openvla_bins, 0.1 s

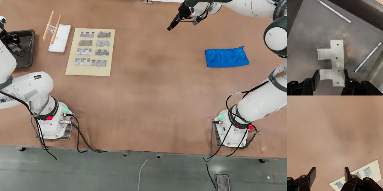R 164 -418 1067, -47 32 82, -45 72 -53, 62. L -873 -323 1210, -1 37 93, 79 -56 23, 51. Camera 1067, 2 -37 -93

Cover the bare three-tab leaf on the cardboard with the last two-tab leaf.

128 128 128 128 128 128 180 128 128 128 128 128 128 92
